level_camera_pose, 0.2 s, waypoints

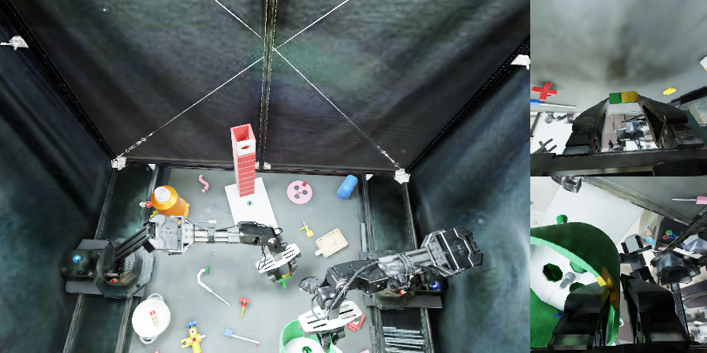R 187 904 -20, 0 80 -60, 95 18 25, 3. L 112 1169 185, 26 88 -40, 89 -6 45, 48. Camera 1226, 4 90 44, 100 -4 0
R547726245500580440595518525003 L528792296526588460589494545048

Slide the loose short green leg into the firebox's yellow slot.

R547726245500580440595518524000 L527787296523593470594487532004
